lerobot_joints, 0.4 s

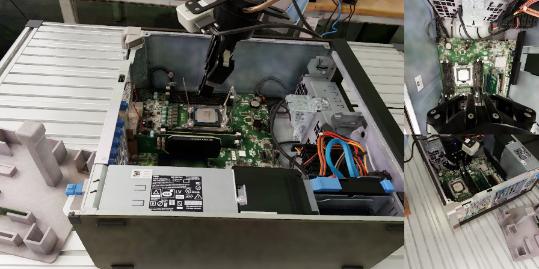R joints 66 -110 140 -134 -99 67, 358 -59 131, 13 -25 -96, 99 0 13, 15. Camera 810 -105 492, -67 7 -73, 2 100 8
{"j1.pos": 66.3, "j2.pos": -110.3, "j3.pos": 140.4, "j4.pos": -133.9, "j5.pos": -98.9, "j6.pos": 66.6, "grip.pos": 17}

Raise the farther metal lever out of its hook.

{"j1.pos": 60.5, "j2.pos": -110.4, "j3.pos": 142.9, "j4.pos": -138.8, "j5.pos": -94.8, "j6.pos": 61.5, "grip.pos": 16}
